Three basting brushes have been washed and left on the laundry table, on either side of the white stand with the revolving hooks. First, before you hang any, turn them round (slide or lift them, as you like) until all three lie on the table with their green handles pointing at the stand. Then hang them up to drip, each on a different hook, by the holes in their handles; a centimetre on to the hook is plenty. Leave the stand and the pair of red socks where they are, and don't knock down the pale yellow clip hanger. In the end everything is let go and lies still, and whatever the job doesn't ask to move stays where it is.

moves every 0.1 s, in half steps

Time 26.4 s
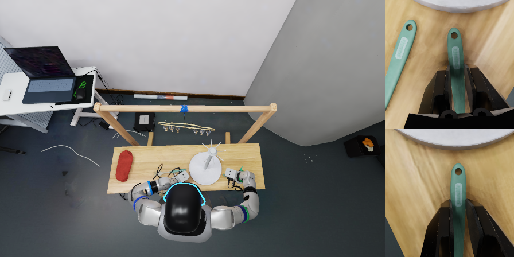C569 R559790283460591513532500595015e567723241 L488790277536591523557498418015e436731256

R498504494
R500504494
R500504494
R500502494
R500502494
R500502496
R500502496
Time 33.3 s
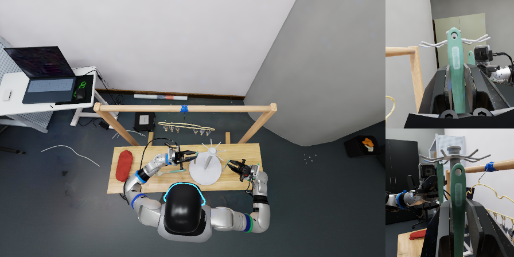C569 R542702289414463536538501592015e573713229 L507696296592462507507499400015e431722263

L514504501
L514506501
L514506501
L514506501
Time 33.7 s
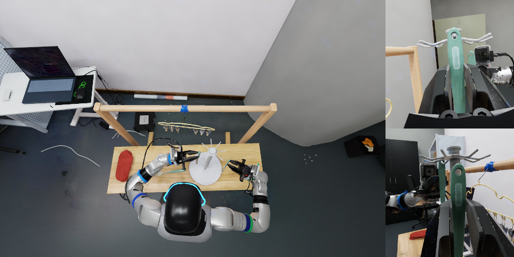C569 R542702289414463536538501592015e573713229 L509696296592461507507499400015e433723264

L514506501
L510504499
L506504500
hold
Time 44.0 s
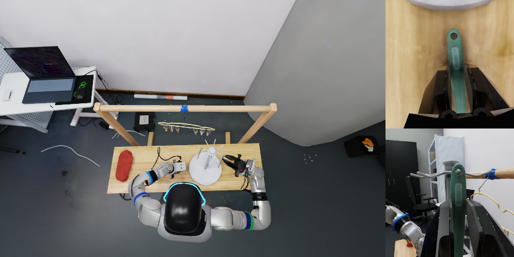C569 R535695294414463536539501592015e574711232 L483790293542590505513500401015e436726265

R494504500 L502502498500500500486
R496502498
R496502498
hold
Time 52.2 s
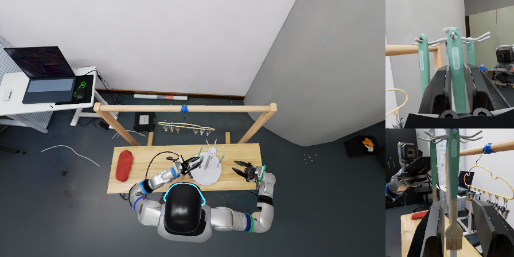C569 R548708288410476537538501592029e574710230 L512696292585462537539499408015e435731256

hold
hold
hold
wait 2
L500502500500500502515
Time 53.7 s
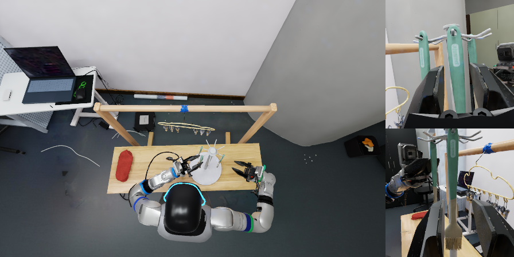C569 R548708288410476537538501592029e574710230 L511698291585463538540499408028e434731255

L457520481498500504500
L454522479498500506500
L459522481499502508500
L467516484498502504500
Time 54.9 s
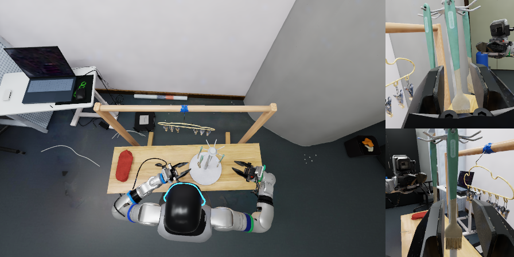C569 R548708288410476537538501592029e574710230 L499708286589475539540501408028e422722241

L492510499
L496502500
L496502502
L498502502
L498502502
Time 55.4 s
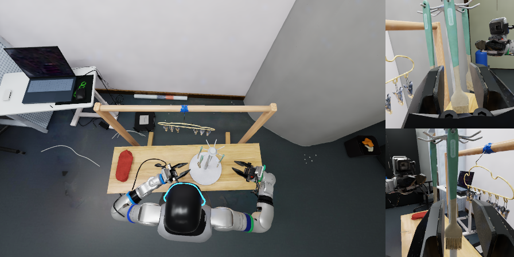C569 R548708288410476537538501592029e574710230 L498708286589475538540501408028e421722240

L498502502
hold
hold
hold
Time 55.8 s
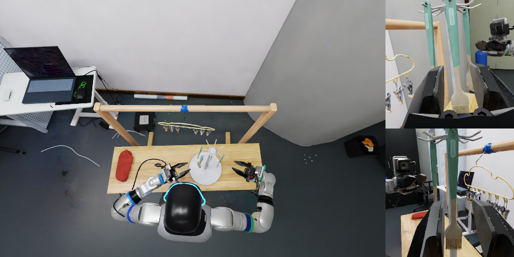C569 R548708288410476537538501592029e574710230 L498708286589475539540500408028e421722240

hold
hold
hold
hold
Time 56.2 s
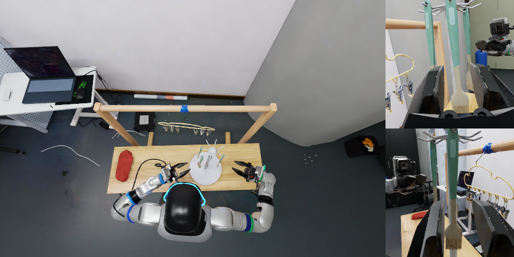C569 R548708288410476537538501592029e574710230 L498708286589476539540500408028e421722240

hold
hold
hold
hold
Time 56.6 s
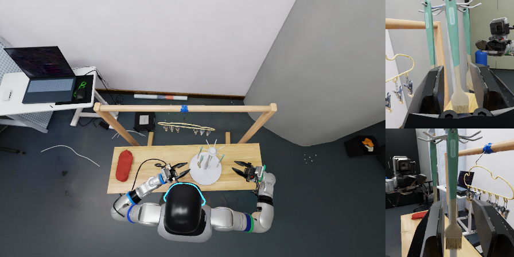C569 R548708288410476537538501592029e574710230 L498708286589476539540500408028e421722240

hold
hold
hold
hold
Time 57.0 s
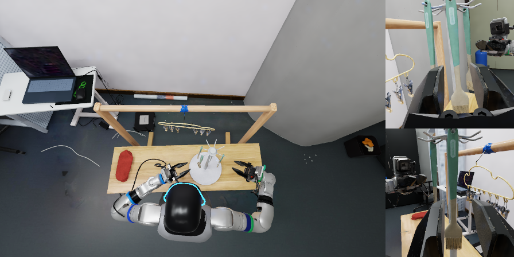C569 R548708288410476537538501592029e574710230 L498708286589476539540500408028e421722240

done
